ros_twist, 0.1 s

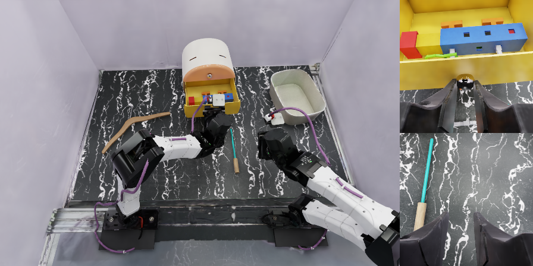R 237 -191 144, 80 12 -59, 15 -99 0, 32. L 388 -7 141, 97 2 -23, 1 -100 -3, 22. Camera -178 25 951, 50 2 -86, 0 -100 -3

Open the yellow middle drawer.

right_twist: {linear: {x: 0.000, y: 0.000, z: 0.000}, angular: {x: 0.00, y: 0.00, z: 0.00}}
right_gripper: {position: 0.032}
left_twist: {linear: {x: 0.002, y: -0.005, z: 0.000}, angular: {x: 0.00, y: 0.00, z: 0.00}}
left_gripper: {position: 0.000}
